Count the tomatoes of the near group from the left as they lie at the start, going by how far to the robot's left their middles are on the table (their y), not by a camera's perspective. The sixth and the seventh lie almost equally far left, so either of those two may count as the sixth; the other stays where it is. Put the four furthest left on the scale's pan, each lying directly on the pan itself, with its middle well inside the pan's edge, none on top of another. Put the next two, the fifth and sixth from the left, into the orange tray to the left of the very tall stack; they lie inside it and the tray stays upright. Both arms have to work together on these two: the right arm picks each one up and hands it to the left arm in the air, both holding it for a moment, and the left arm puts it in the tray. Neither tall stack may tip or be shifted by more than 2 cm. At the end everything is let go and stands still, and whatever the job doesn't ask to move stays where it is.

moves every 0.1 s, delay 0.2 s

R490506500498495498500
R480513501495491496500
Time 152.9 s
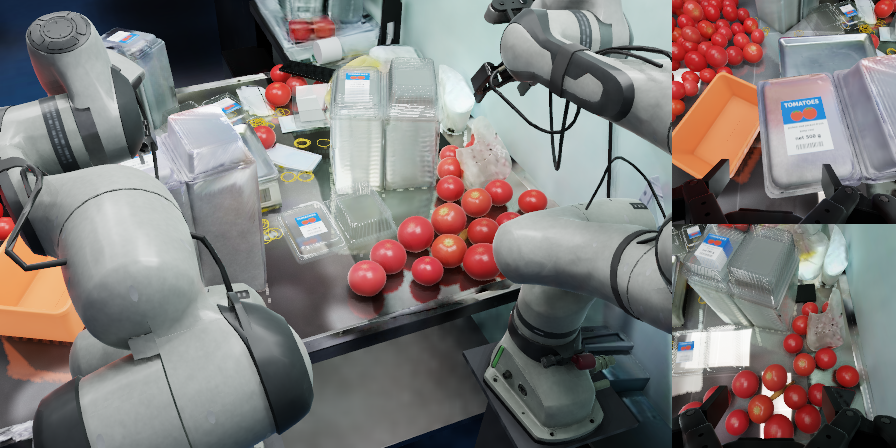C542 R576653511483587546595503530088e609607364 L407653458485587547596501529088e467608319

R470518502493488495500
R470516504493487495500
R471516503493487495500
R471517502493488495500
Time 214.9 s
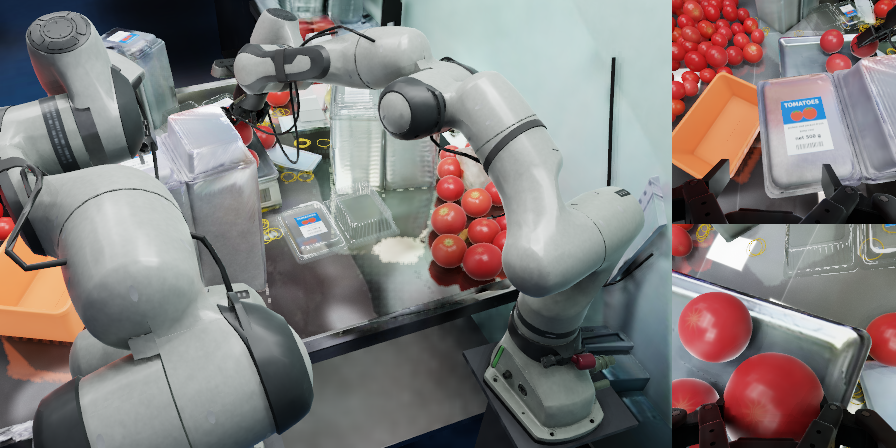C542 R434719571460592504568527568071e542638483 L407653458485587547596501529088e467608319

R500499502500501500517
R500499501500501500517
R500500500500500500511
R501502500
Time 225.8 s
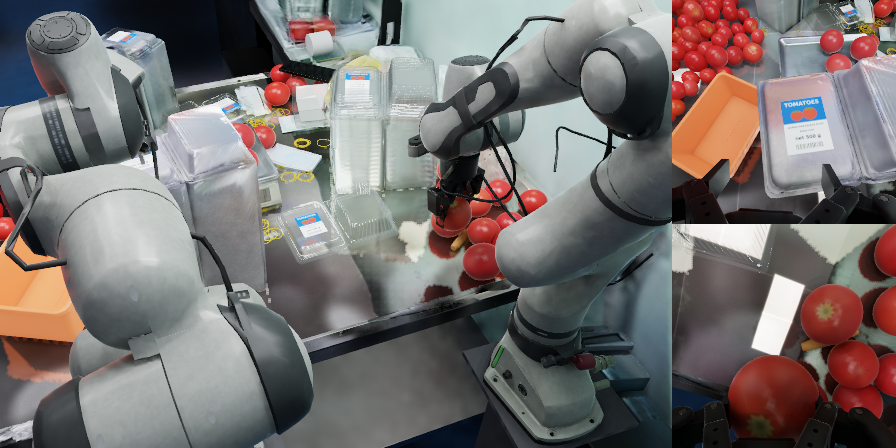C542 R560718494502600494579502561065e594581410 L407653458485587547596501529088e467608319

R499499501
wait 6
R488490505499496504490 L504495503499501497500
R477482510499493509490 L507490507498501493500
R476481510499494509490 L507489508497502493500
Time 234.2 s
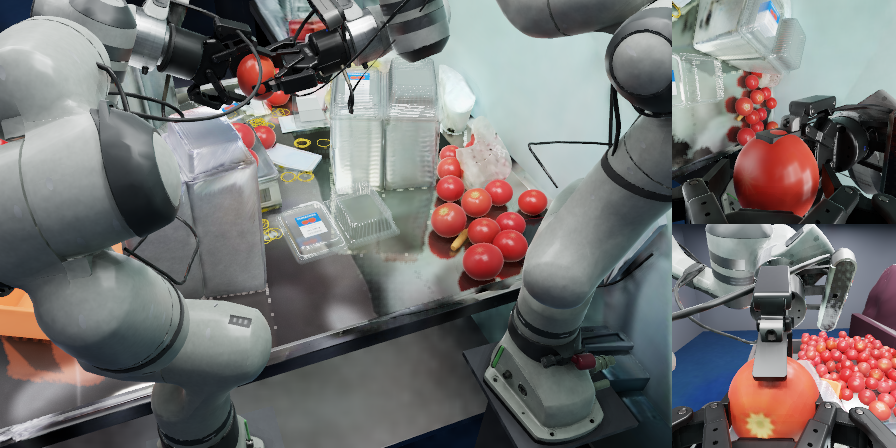C542 R461629486407521471470500595065e600581422 L469630489584547527545412514088e437583355

hold
L500500499500500500460
L500499499500500500460
L500499499500500500460
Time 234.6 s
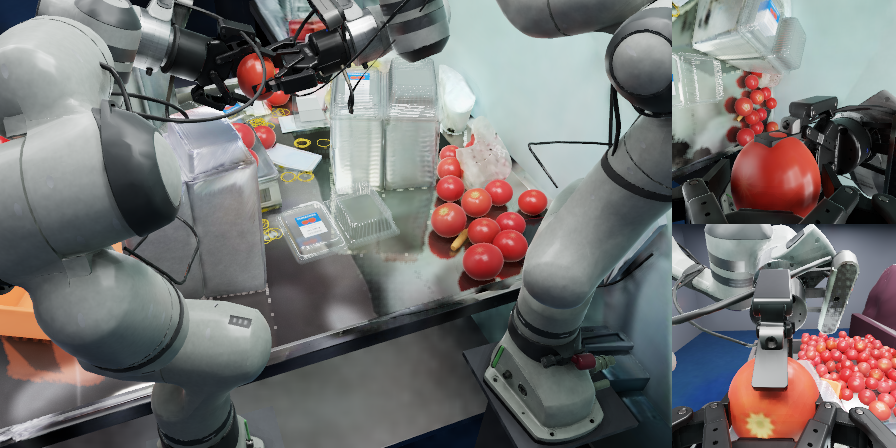C542 R461629486407521471470500595065e600581422 L470630490584547527545412514084e437583355

L500499499500500500460
L501500499500501500460
L501500499500501500460
L501500499500501500460
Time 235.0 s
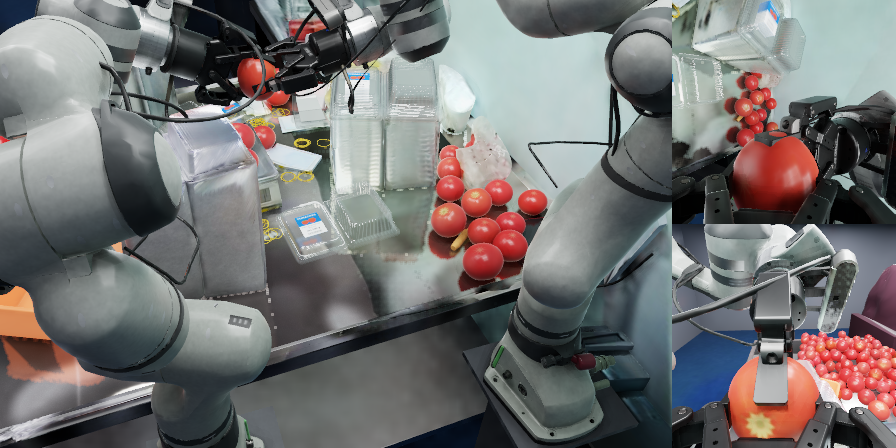C542 R461629486407521471470500595065e600581422 L470630490584547528545412514066e437583355

hold
hold
hold
hold
hold
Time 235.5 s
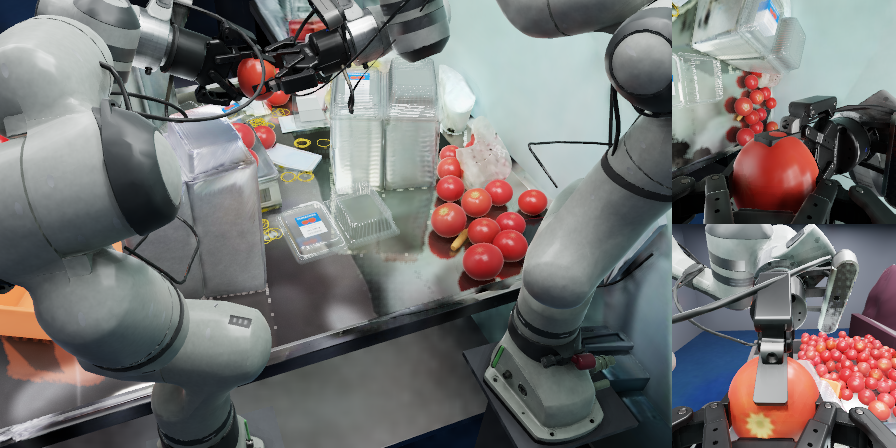C542 R461629486407521471470500595065e600581422 L470630490584547527545412514066e437583355

R500500499500500500523
R500500499500500500523
R500500499500500500523
R501501502500501500516 L498500502
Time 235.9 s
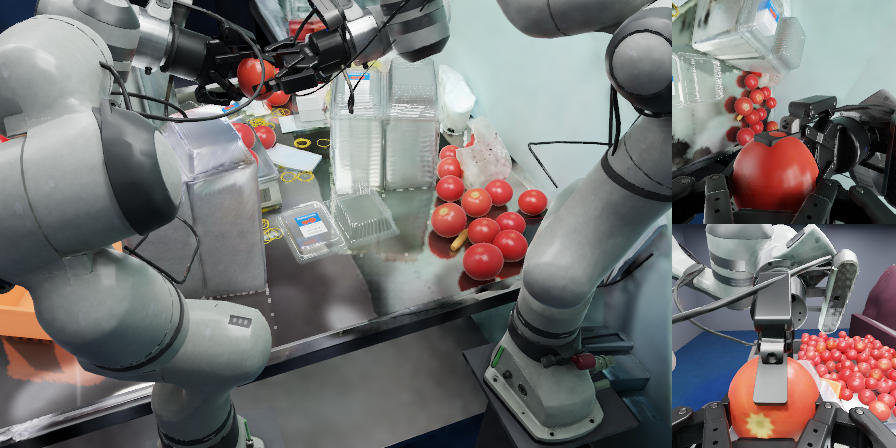C542 R461629486407521470470500595068e601581422 L470630489584547526545412514066e437583355

R515502506500501500508 L483494497499497500490
R528500509 L471489492498497500490
R534499509 L467487489498498501490
R530507507502500496500 L469494490495496503490
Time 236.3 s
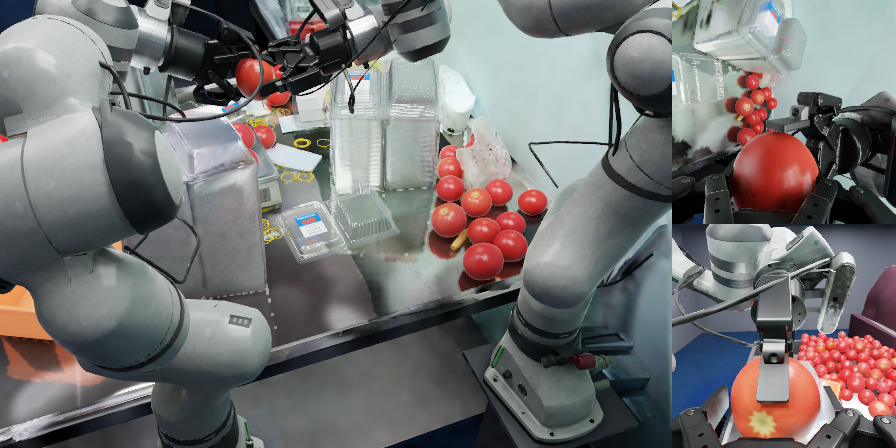C542 R465628488406521471471500596088e602581421 L465629489583548528545412516066e437583355

R525517505504500492500 L469501493493492506490
R525519505504501491500 L467502491493491506490
R525520504505501491500 L468501490493491506490
R522526503505501489500 L469505491492491506490
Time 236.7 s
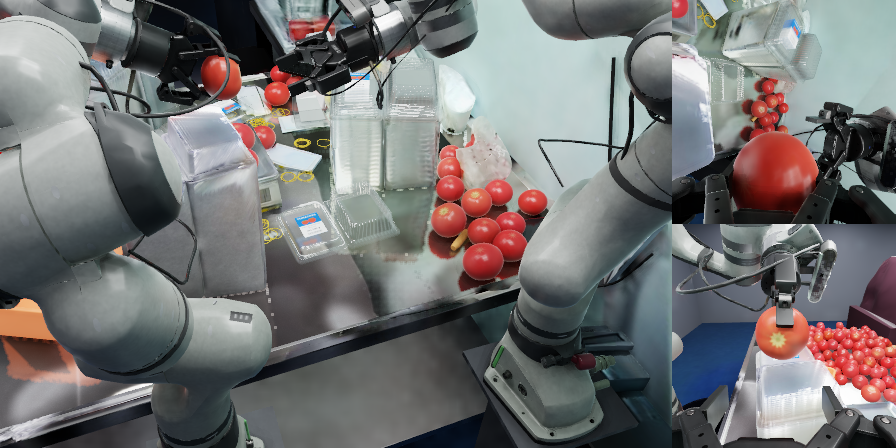C542 R476632490408528472471499596088e607582418 L451628485577555531548417527066e438584352

R519529503505502488500 L467507493491490507490
R520528504506502489500 L466506492491489506490
R522527503506502489500 L467505491492490507490
R523527503505501489500 L467505491492490507490
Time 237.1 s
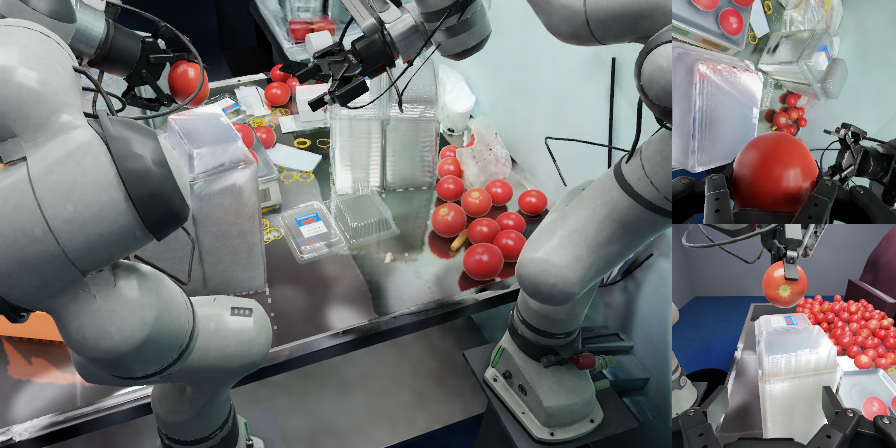C542 R484642492413544477473496596088e609583414 L438630482567565534550425544066e441584350

R522527504505501488500 L467505492491490507490
R522527505505502489500 L467505492491490506490
R522526505506502489500 L466506492491490506490
R522526504506501489500 L466506493492490507490
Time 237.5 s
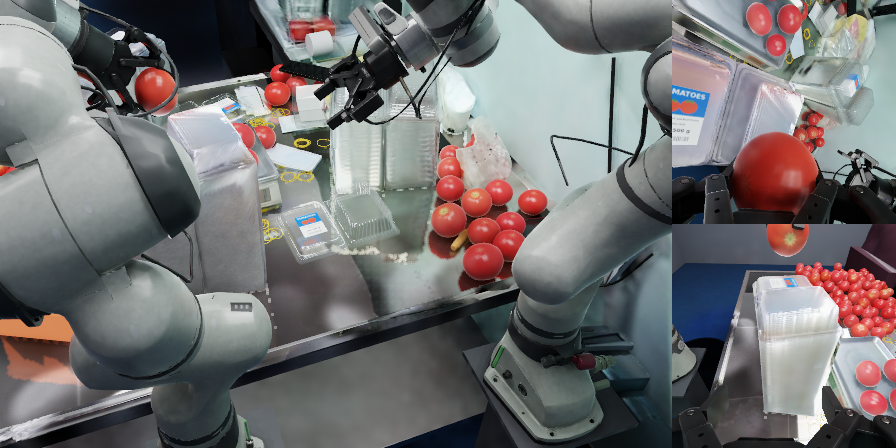C542 R492653494421558482474494596088e610583410 L424633479556575535549436560066e443584350

R523525505505501488500 L467506492492490507490
R523525506505502488500 L467506493491489507490
R524526506505502489500 L466508494491489507490
R523526505506502489500 L466508495491490507490
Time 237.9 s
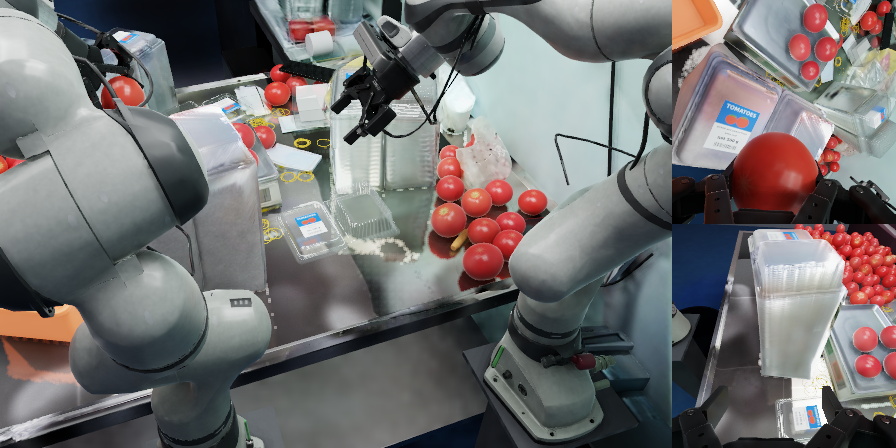C542 R500662496429570488474491596088e609584408 L412635476545583533545447572066e444583353

R524525506506502489500 L467510495492490506490
R523524506506502488500 L467511495492490506490
R524524506503501490500 L467513496492490507490
R524524507502501491500 L468514497491490507490
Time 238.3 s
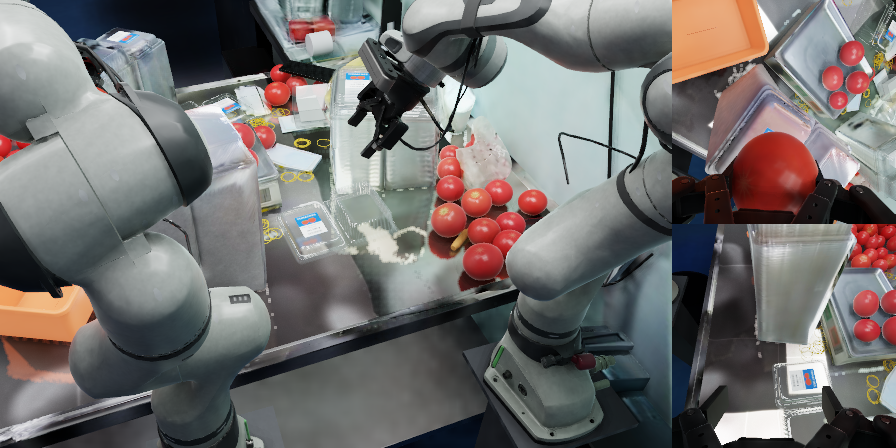C542 R509673498442581496475487596088e608584405 L396640473531591527536462585066e444582358

R525524509501501492500 L469516498491490507490
R524524508501501491500 L469517498491490507490
R523524508500501491500 L470518499492489507490
R524523508500500492500 L471519500492489507490
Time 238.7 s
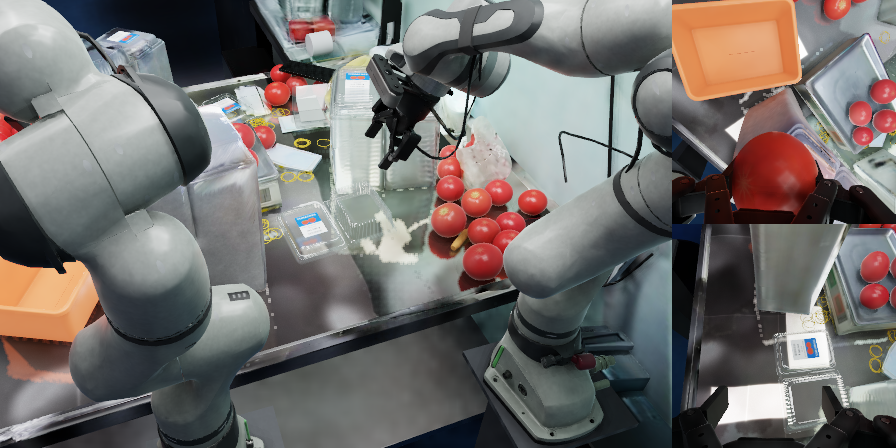C542 R519682501452588498475488596088e605583405 L383647472518596519526477594066e443581365

R524523509500500492500 L472521502494493505490
R525523509501501492500 L474522503496497502490
R525523509501501492500 L475524503497499501490
R525523508500501492500 L475525503498499500490
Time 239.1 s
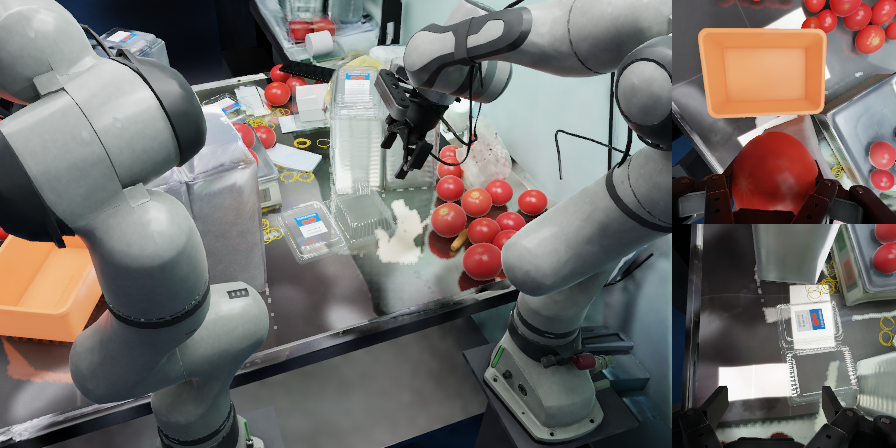C542 R527690504461592498475491596088e602582407 L374655472511599512517486598066e441580371

R525522509500500492500 L478525505498499500490
R524521510500500491500 L479526506498499500490
R525521510501501491500 L481527507498499500490
R525520510501501492500 L482528508498499500490
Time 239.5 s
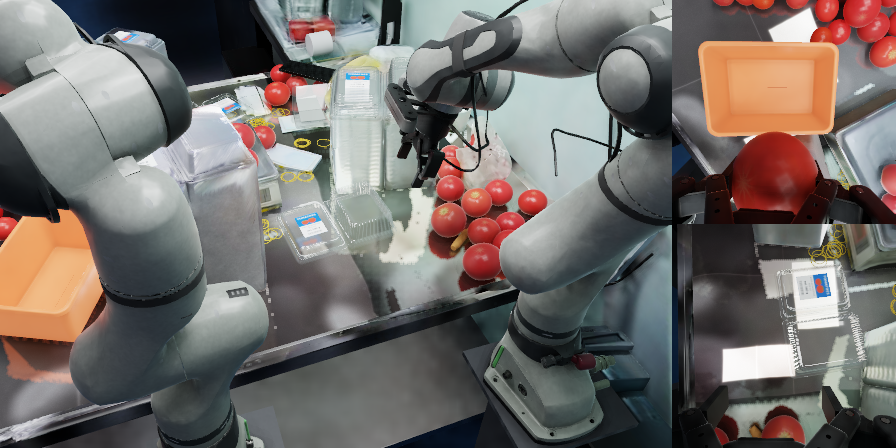C542 R537699508472596499475494597088e598581411 L363667474510599508515491598066e436581381

R526520510500501492500 L483529508
R526521510500500492500 L484529509498499500490
R525521511500500492500 L487529509
R525520511500501492500 L487529510498499500490
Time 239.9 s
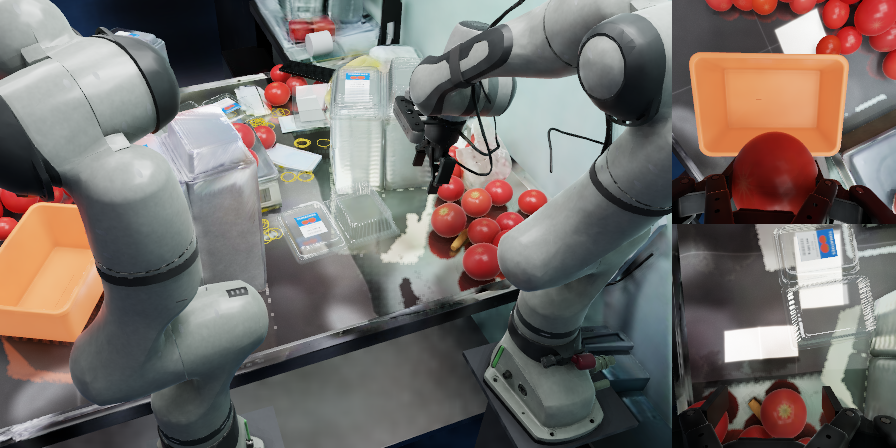C542 R547707512483598500476496597088e594581417 L357680477511599505514494599066e431583391

R526520510500501492500 L489530510498499500490
R524519511500500492500 L489530509
R515513506500500495500 L493517507
R512511505500500496500 L494513506499499500490
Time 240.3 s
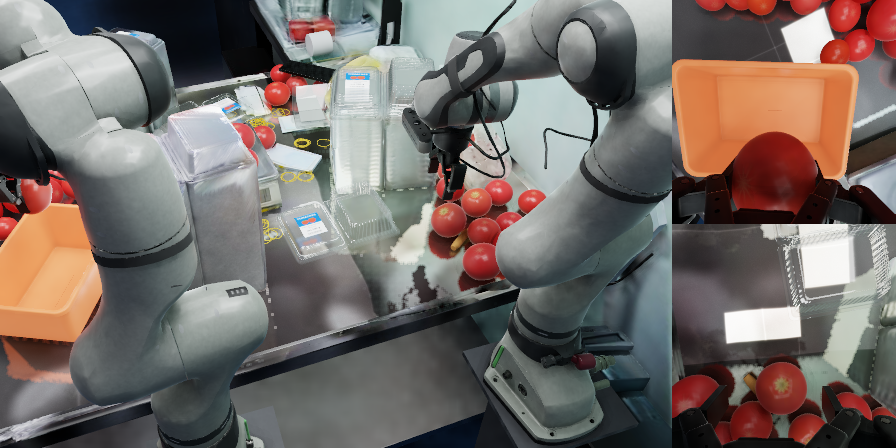C542 R557715516493600500477499597088e591580423 L353693481511599501512497599066e426586399

R512511504501500496500 L495512505
R514515505500500495500 L494518506
R510513504500500496500 L495515505
R506509502 L496507503500500500490
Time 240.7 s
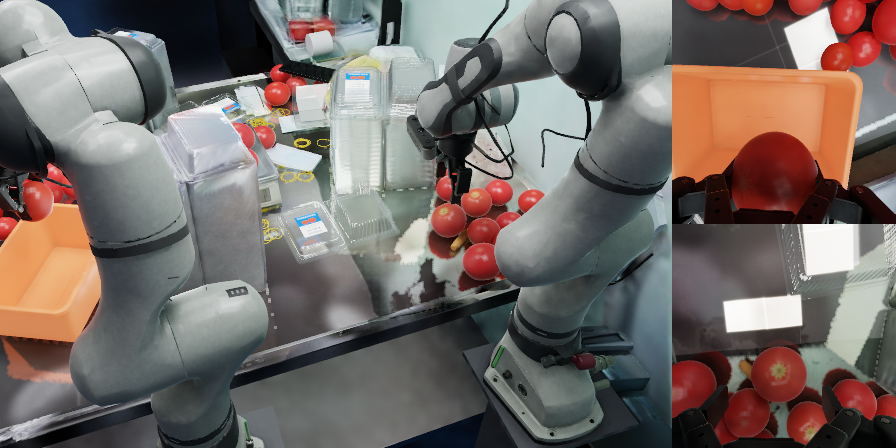C542 R561720518498600500478499598088e589580428 L351699483511599500511499599066e424588404

R505507501 L496504502
R505508500 L497507503499500500490
R505509501 L497508503
R504508501 L497506503
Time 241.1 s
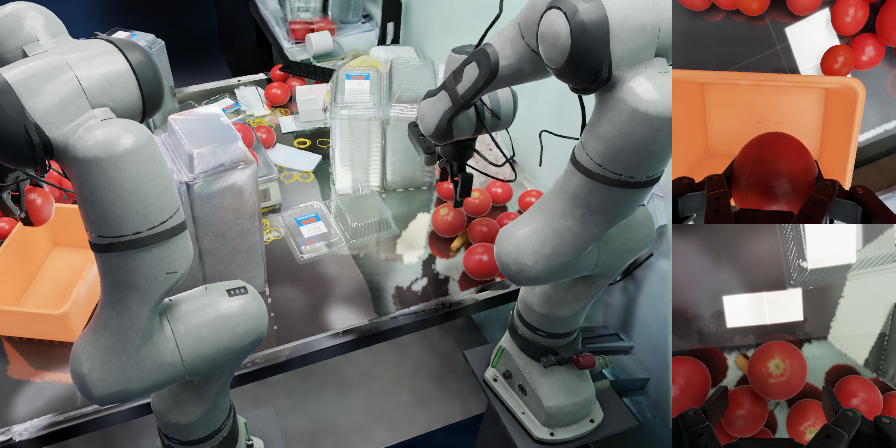C542 R563723518500600500478500598088e588581432 L350703484511599499511500599066e422590407

R504508501 L497505503
R504507500 L497506503499499500490
R504505500 L498504502
R503502500
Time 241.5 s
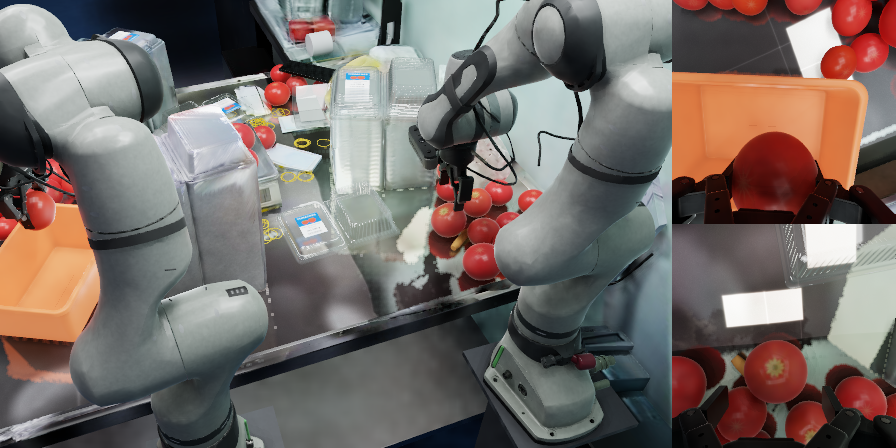C542 R563725519500600500478500598088e587581434 L349705485511599499511500599066e421591409

R503501500 L500498500
R503501500 L500498499
R503501499 L500498499
R503501499
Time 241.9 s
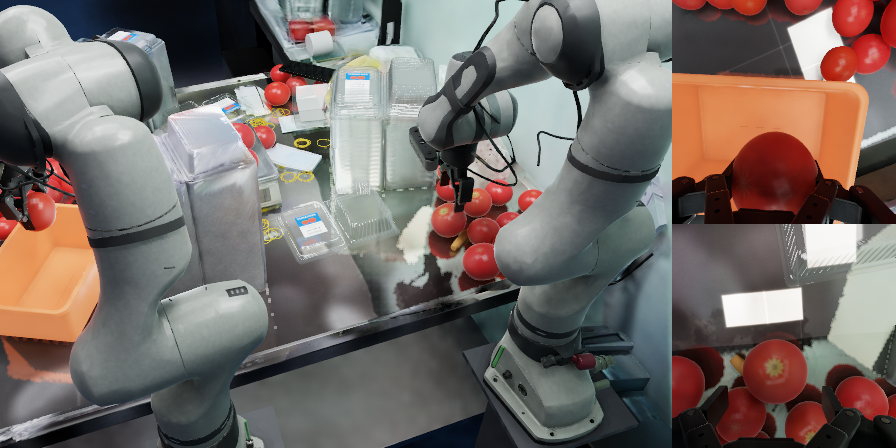C542 R564725519500600500478500598088e587581434 L349706485511599498511501599066e421592410

R502501499
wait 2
R501507499 L501512498
R500513498 L502524497
R500519499 L501534498
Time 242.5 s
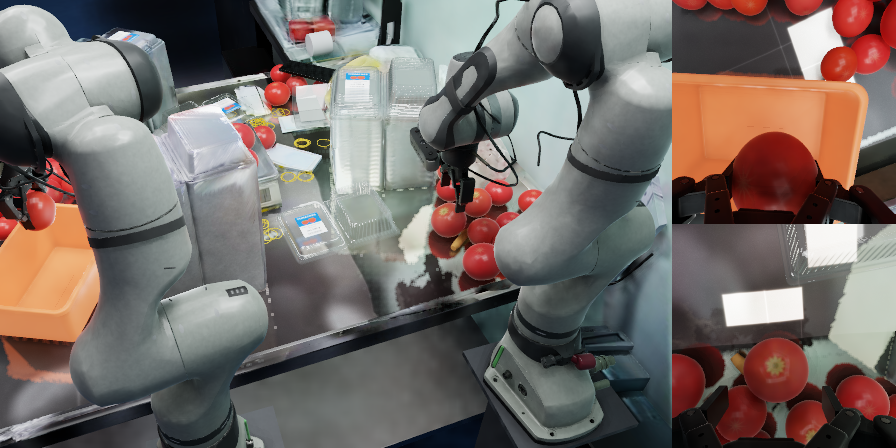C542 R564726519500600500478500598088e587581436 L349706485511599498510501599066e420592411

R499519499 L500534500
R499516500 L500531500
R499515499 L501531500
R499516500 L500532501
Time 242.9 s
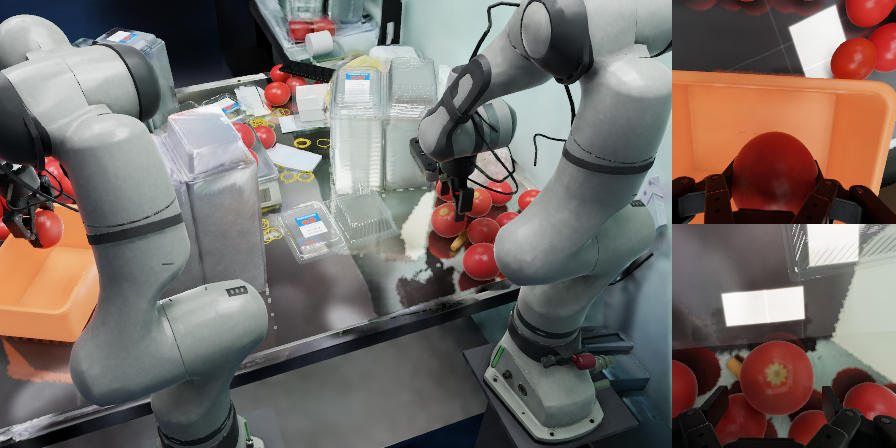C542 R564733518500600500478500597088e585583441 L349720483511599498510501599066e418595414

R498517500 L500532502
R498516501 L499530501
R498514501 L499528501
R499511501 L499523501
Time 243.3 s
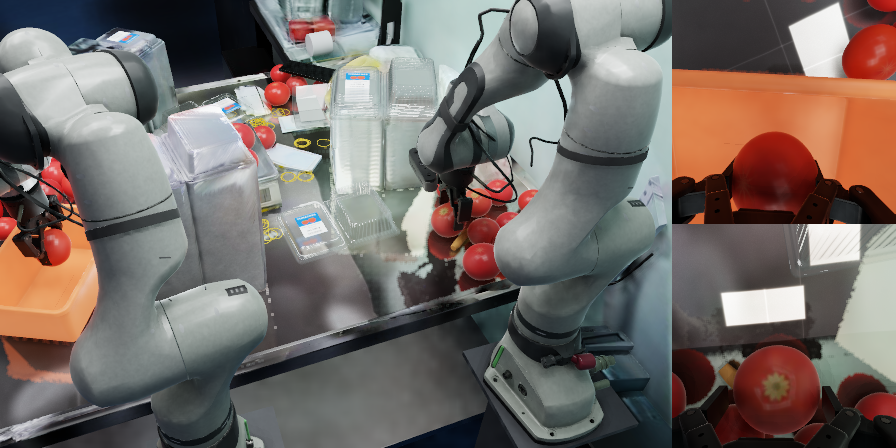C542 R564740518501600500478500597088e583584447 L350732483511599498510501599066e416599419

R499510500 L499519502
R498507500 L499513502
R498506500 L498510501
R498503501 L499506501
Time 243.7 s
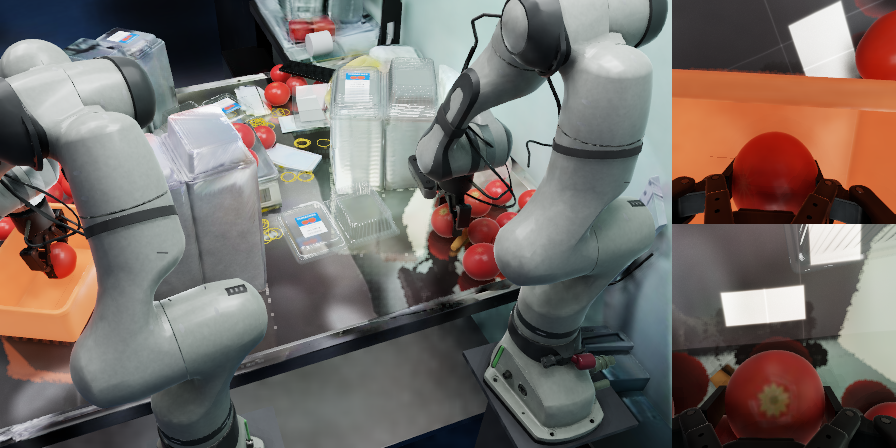C542 R565744518501600500478500597088e582586451 L350740483511599498510501599066e414602422

L499503501
R499500501500500501460 L499500501501500500522
R499500500500500500460 L499500501501500500522
R499500500500500500460 L499500501501500500522
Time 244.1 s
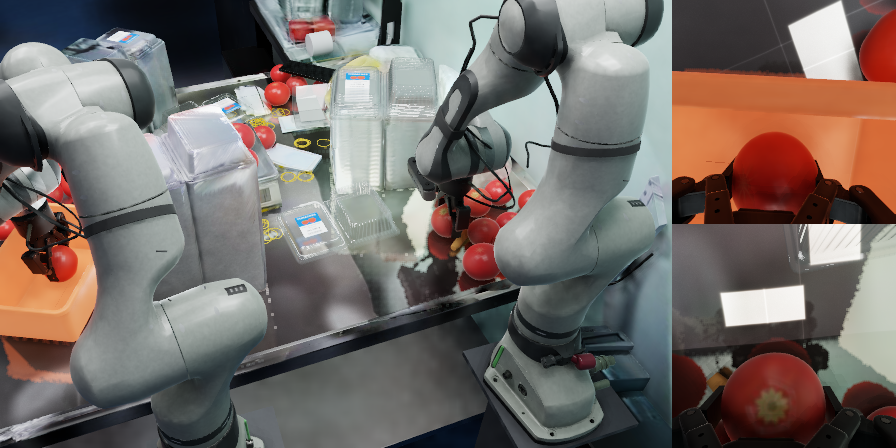C542 R564745518500600500478500597085e581586452 L350742483511599498510501599066e413603422

R499500499500500500460 L500501501500500500515
R499501499500500500460 L500501500500501500506
R499501499500500500460
R498491500500500500460 L499489500
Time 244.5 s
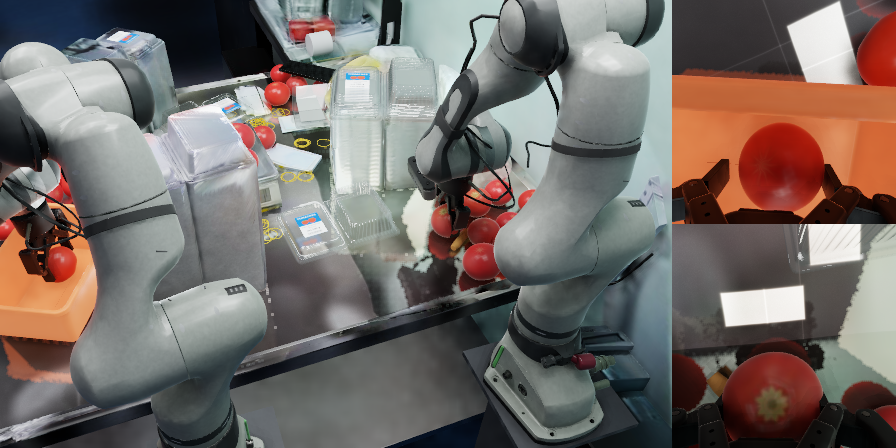C542 R564744518500600500478500597072e582586451 L350741484511599498510500599088e413603422

R497480500 L497477500
R496460501 L496462499
R497448500 L495458498
R498445499 L496458499
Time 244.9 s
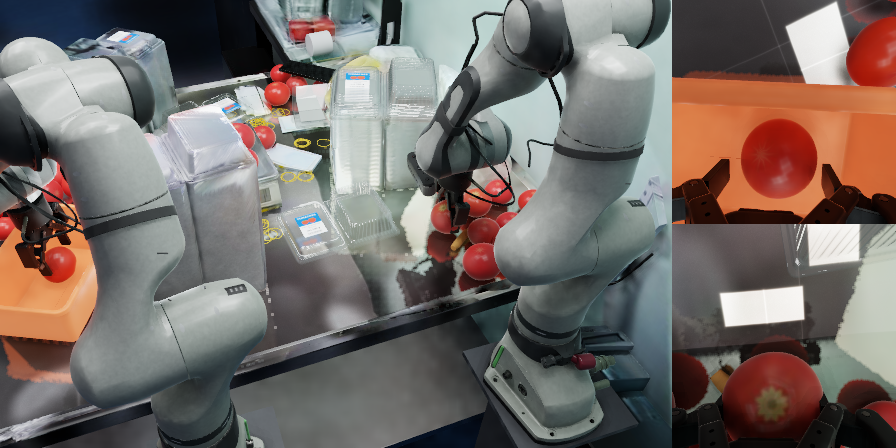C542 R564739519500600501477499597072e583585447 L349735484511599499511500599088e414601420

R499448498 L496458500
R499472499 L497470499
R500491499 L498483499
R499505500 L499494499
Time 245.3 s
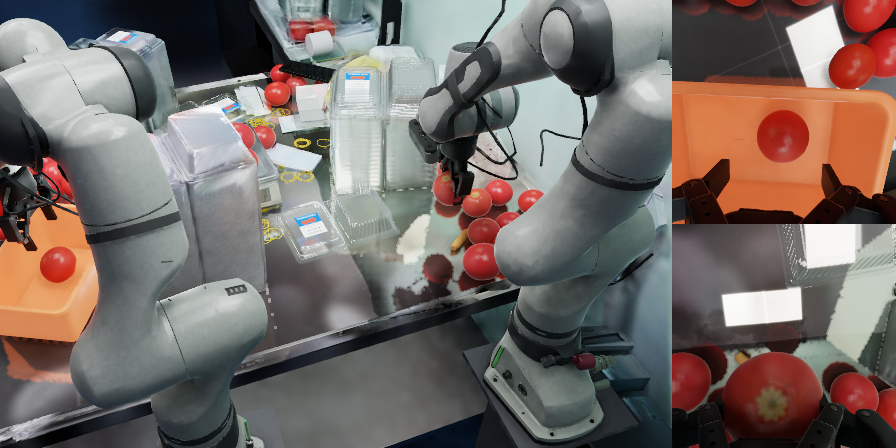C542 R563717519500600501478499597072e589581430 L347715484511599499511500599088e418595414

R499502501 L499494500
R499498501 L499492500
R499498500 L499493499
R499498500 L499495499
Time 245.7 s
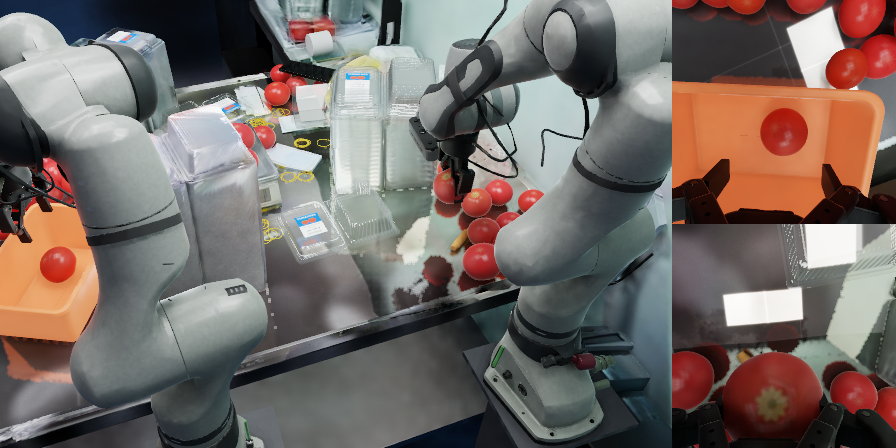C542 R563719518500600500478500597072e589580429 L347712484511599499511500599088e419594412

R499498500 L499494500
R499498500 L499495500
hold
L500502499
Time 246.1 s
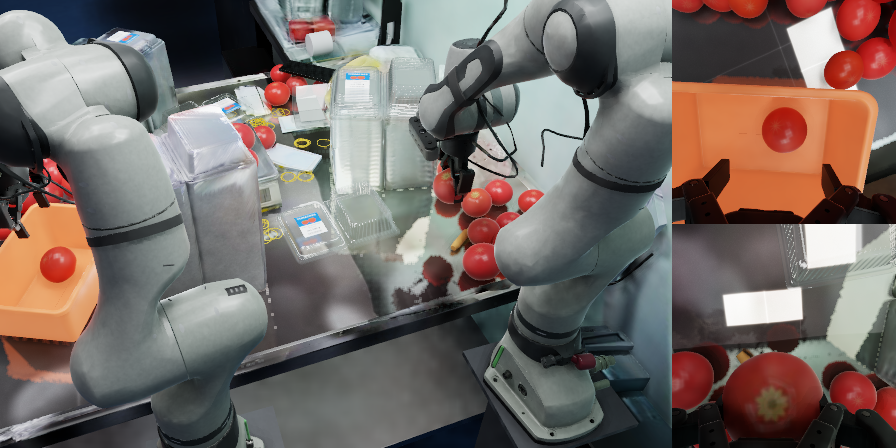C542 R563718518500600500478500597072e589580428 L346709484511599499511500599088e419593411

L500502499
hold
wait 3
R491493499498500503490 L508489502502502499500
R482487499497500506490 L517476503504504497500
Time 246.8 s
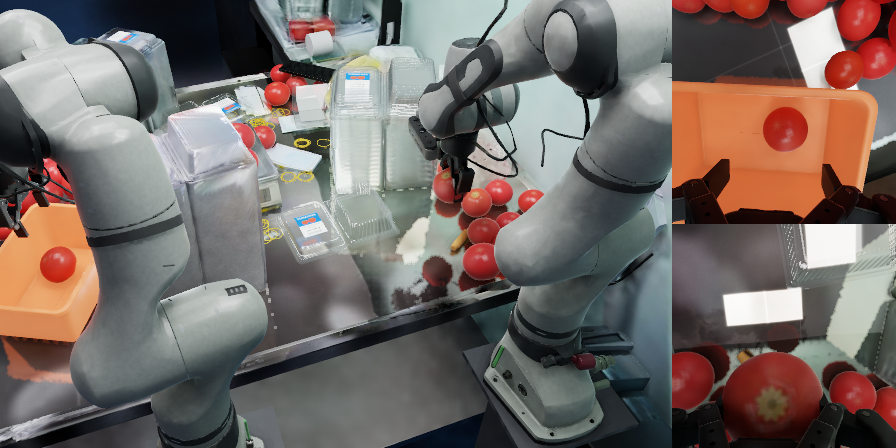C542 R563718518500600500478500597072e589580428 L346709484511599498511500599088e420592410

R478483499496500508490 L522470502505504496500
R480485498496500507490 L521471500505504496500
R479486497496500508490 L520475502505505496500
R476483498496499508490 L523472504506505496500
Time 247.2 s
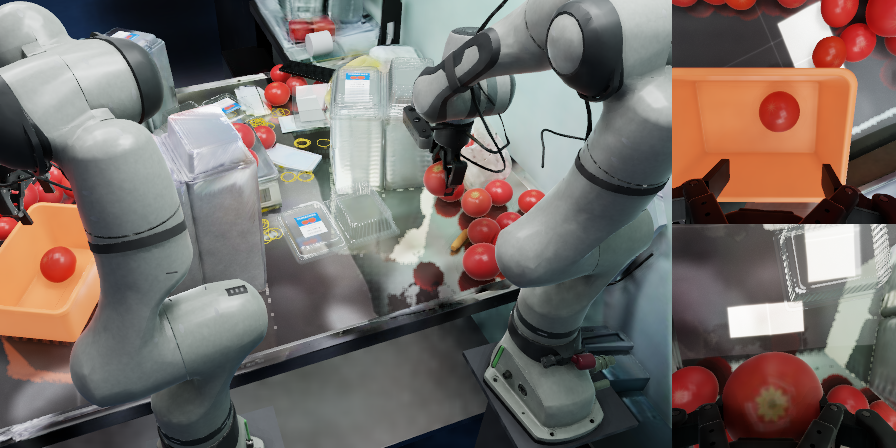C542 R556713518492600496478502597072e590580426 L353699485514599503516494598088e423589405

R485488499498499506490 L515480501504503497500
R486489499498500505490 L515481500504503497500
R482489497497500507490 L517479502504504497500
R475483496496500508490 L523468504505505496500
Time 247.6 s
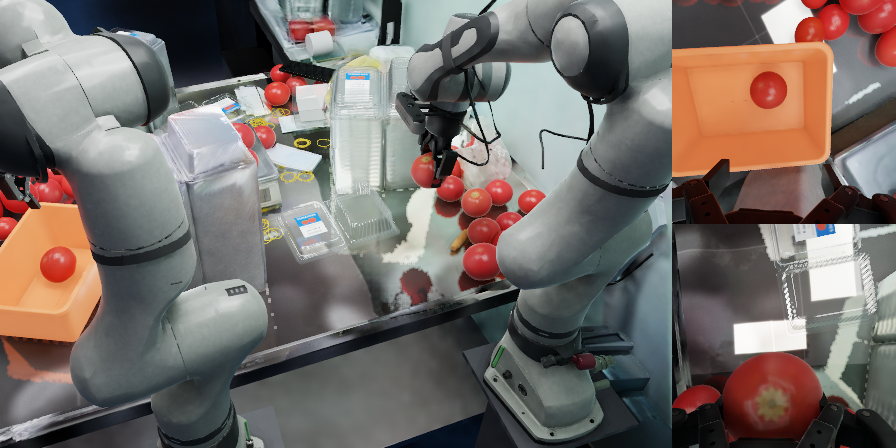C542 R548707517484598492477504597072e591580425 L360690485519598508522488597088e427585398

R485487499497500505490 L515478500503503497500
R487489498497499505490 L514482501504503497500
R482488497497500507490 L517480503505504497500
R476482497496500509490 L523468503506505496500
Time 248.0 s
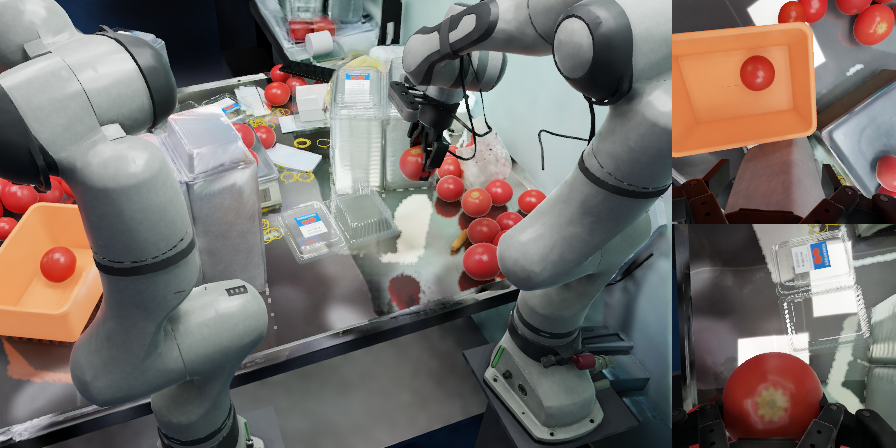C542 R541702516476596487476507597072e591580425 L366680486523596512526482595088e430583392

R485488498498500506490 L515478500503504497500
R487489498497500505490 L513483501503504497500
R483488497497500506490 L517480504504504497500
R476482496496499508490 L524468504506505496500
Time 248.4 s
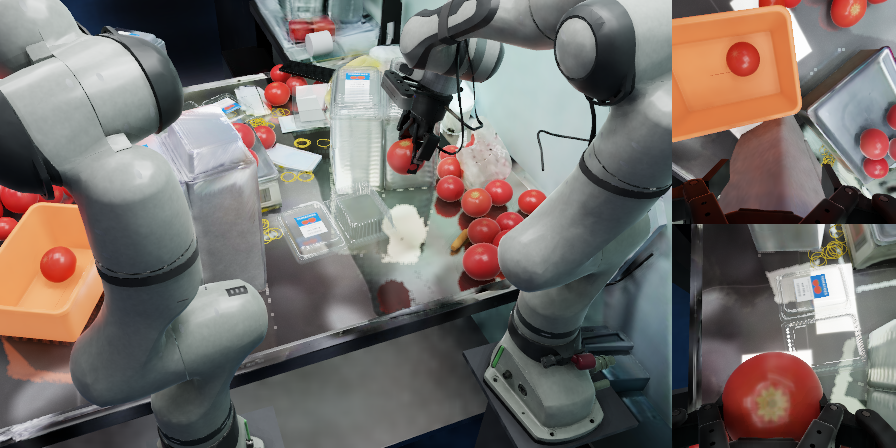C542 R534696515468593484475508597072e591580425 L373671487527595516530475592088e433582388

R485488499498500506490 L516477500504503497500
R487490498497500506490 L515483500503503497500
R483487496497500507490 L519481502504504497500
R476482495496499508490 L526471503506506496500
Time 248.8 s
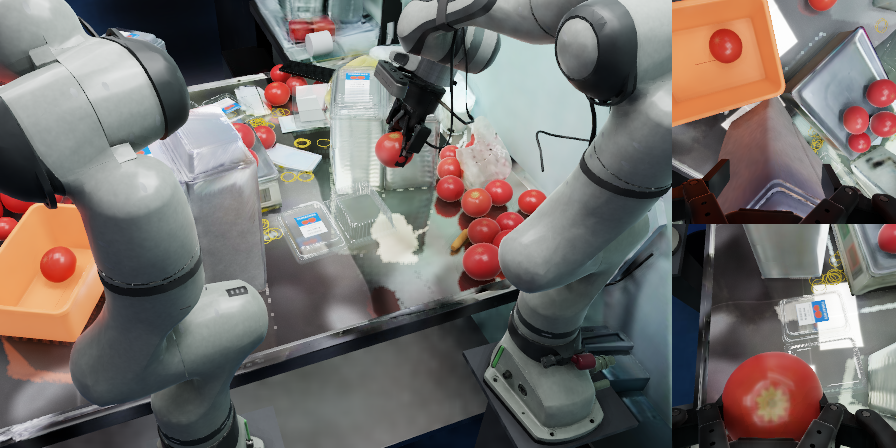C542 R527691513461590480474510596072e591580425 L380662487532593520534469589088e435581384

R486488498498500505490 L517479500504503497500
R487489498499500506490 L516485500503503497500
R483487497499501507490 L522482502504504497500
R477481494499501509490 L530473501505506496500
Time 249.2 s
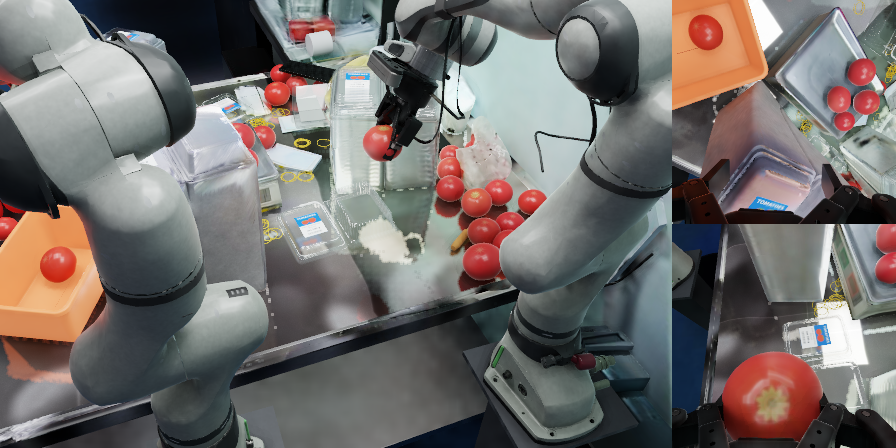C542 R520685511453585476473511595072e592580425 L388653488537590524538462584088e438581379

R486488497499500505490 L519481499503503498500
R483485495499500507490 L521484500504504497500
R474478493498501510490 L531479502506505496500
R468472491498501513490 L536474499506506495500
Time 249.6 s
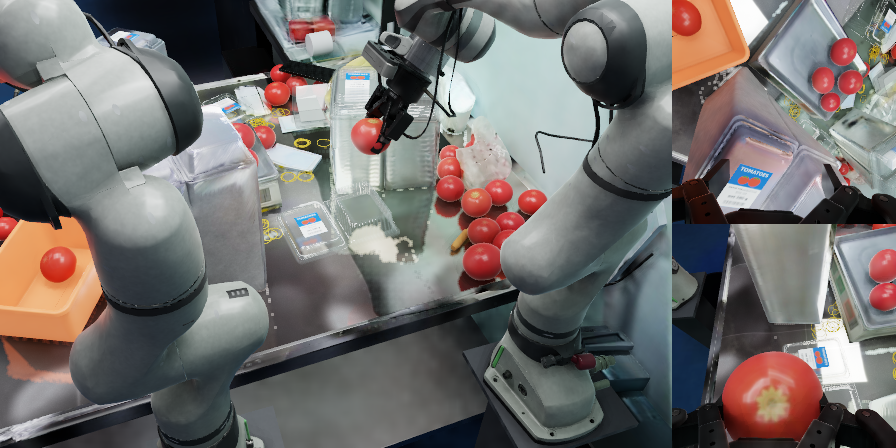C542 R513679509446581475472510595072e593580423 L396645488542587526541456580088e440580375

R472475491498500511490 L527480497505505496500
R481484494499500508490 L516491499504503497500
R480483494499501508490 L519491501506505497500
R477479492498501510490 L524487499508507496500
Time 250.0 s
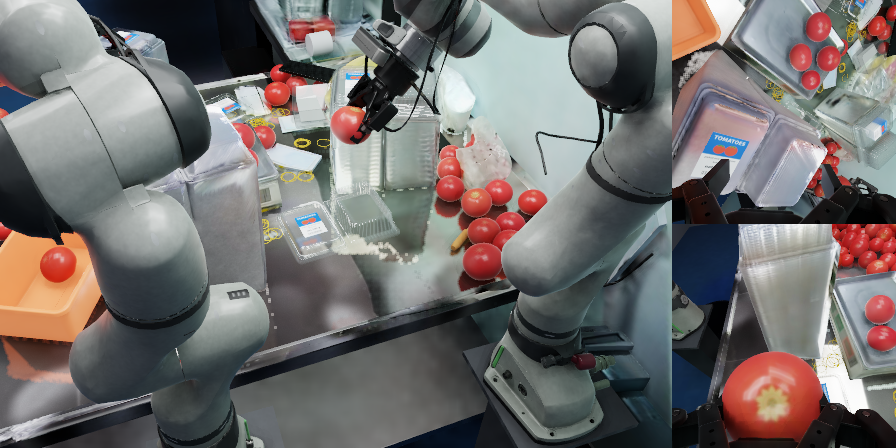C542 R501668505434570473470508595072e594580421 L409637488549582529544448573088e443580370

R480482493499501508490 L520488498506506495500
R481483493499501508490 L519491499506507495500
R478479492499501509490 L523489499507508495500
R480481492499501509490 L522489500506506496500
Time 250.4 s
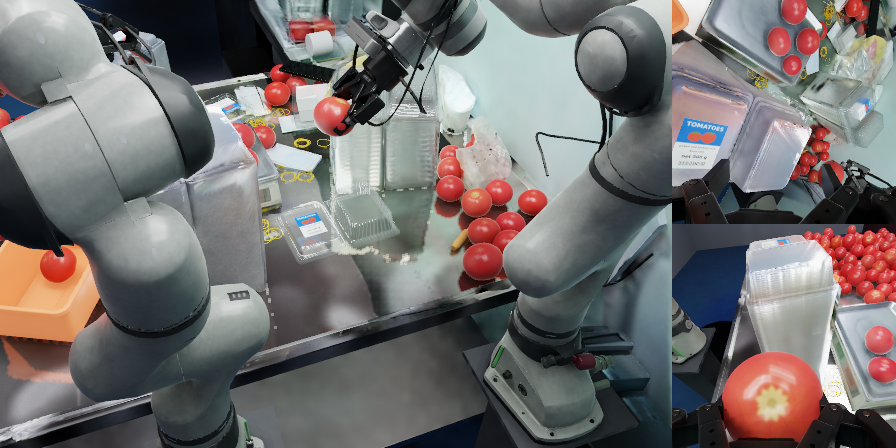C542 R493661502427562472470507595072e595580420 L417632487556576531547439563088e444581366

R481483492499501508490 L521490498507506496500
R479481492498501509490 L523490498508508495500
R480482492498501508490 L522492498507507495500
R481481492499501508490 L521492498507506496500
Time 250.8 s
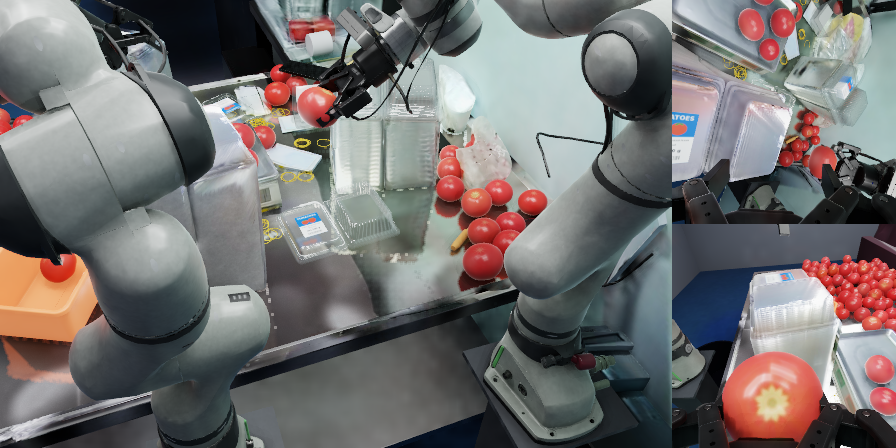C542 R486653498420553472470505595072e596580419 L425628487563570532549431554088e444581364

R479479492499501510490 L524491497508507495500
R481482492499501508490 L522493497506507496500
R481483492499501508490 L521494498506507496500
R479480492498501509490 L523492498507508495500
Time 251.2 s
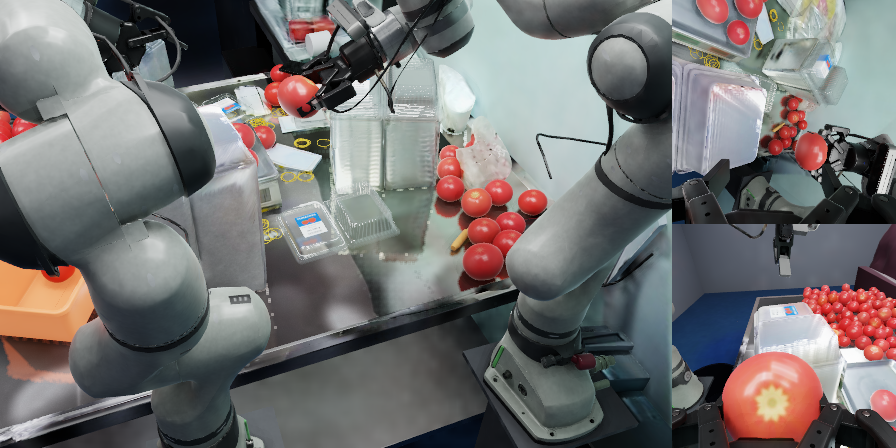C542 R476644493414542470469503595072e597581418 L435625486571562532549423540088e445581361

R480481492498501508490 L522493498507506495500
R483486495499501506490 L519495497506505496500
R486487497499502506490 L517495497506505497500
R487487496499501506490 L517496498505505497500
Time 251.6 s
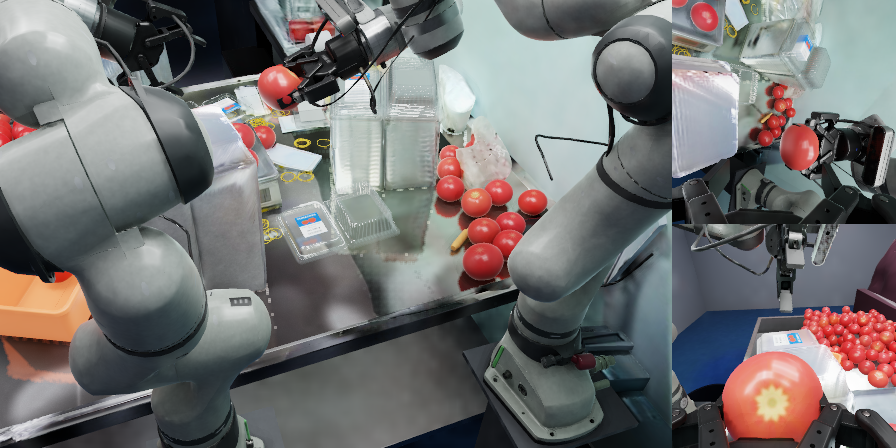C542 R469636489410532470469502595072e597581418 L443623485578555530548417529088e444582359

R489490497500501505490 L513497500504503497500
R492493499500501504490 L509497499503502498500
R494495501499502503490 L509497499503503499500
R494496500 L508497499503503499500
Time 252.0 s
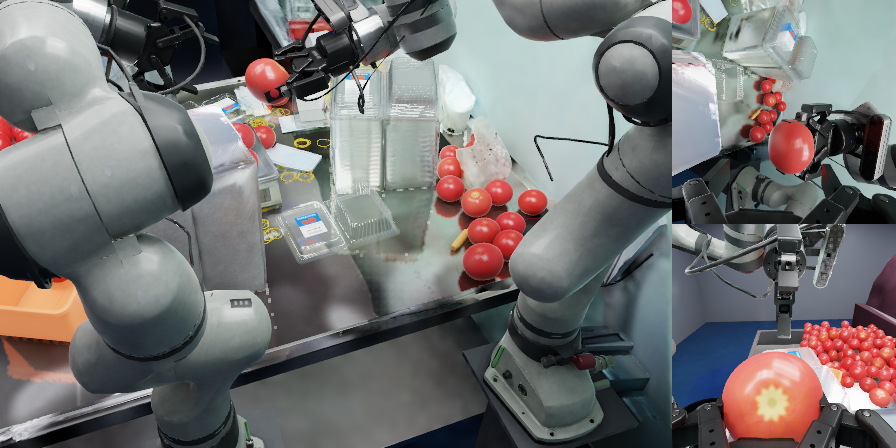C542 R464632487408525470469501595072e597581418 L449622484581551529546414522088e444582358

R494496500500501502490 L509498499503502498500
R494496500500501503490 L507498499503502498500
R495496501500501503490 L508498499503502498500
R496498501 L508497500502502498500
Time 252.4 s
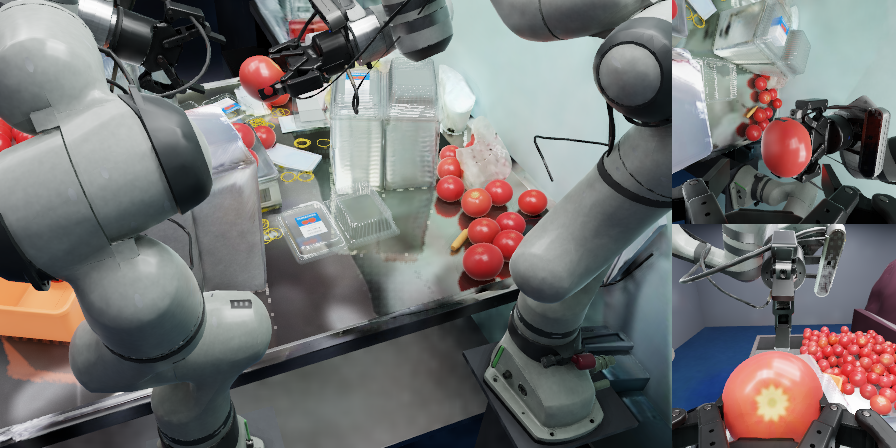C542 R463630486408523470469500595072e597581418 L452621484583549528546413518088e444582357

R497499502 L505498500
R498499503 L501499499
R499500504 L500499500
R499501503
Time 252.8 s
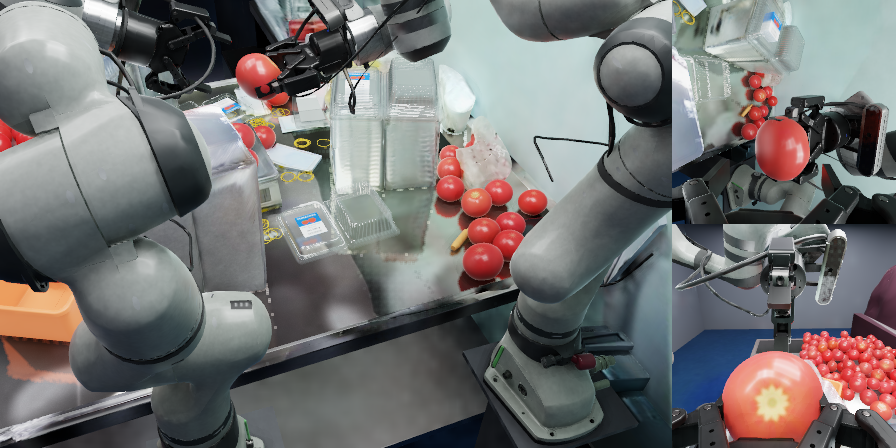C542 R462629485407522470469499595072e597581418 L454621484584547527545412515088e444582357

R499501503
R499501503
R499501503
R499501503
R499501502
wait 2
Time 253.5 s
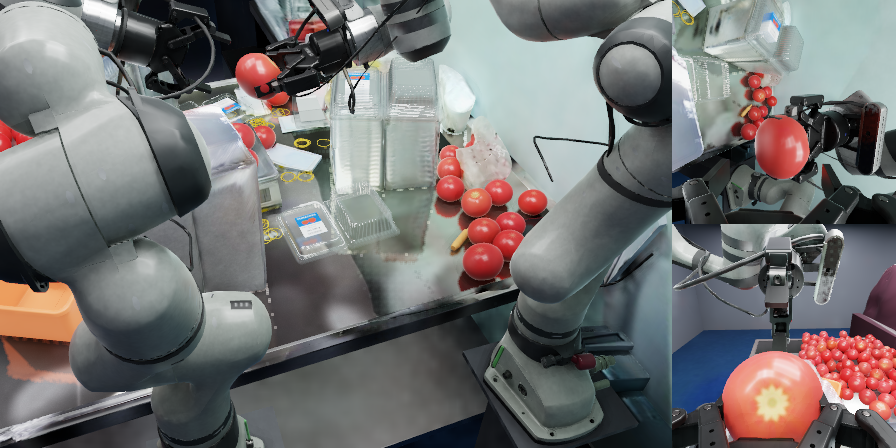C542 R461629486407522470470500595072e597581418 L454621484584547527544412515088e444582357

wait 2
L508504502
L517509505
L523512508
L521512508
L517510506
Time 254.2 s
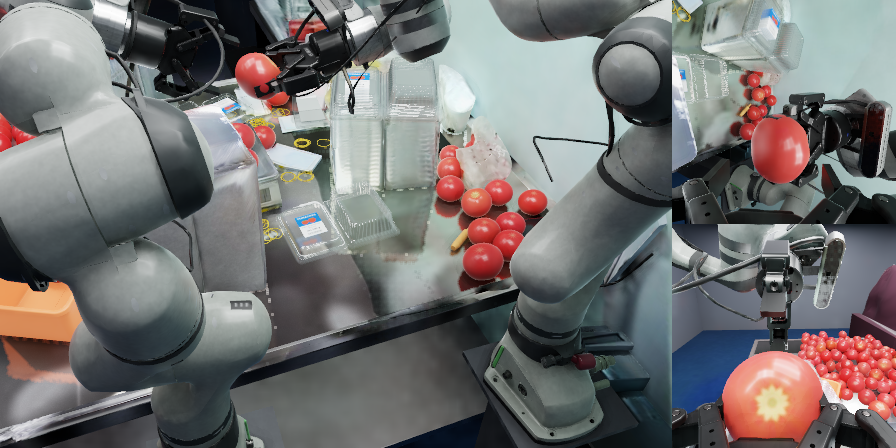C542 R461629486407521471470500595072e597581418 L460624486584547526544412515088e445582357

L515509505
L512506504
L509505504
L507504503
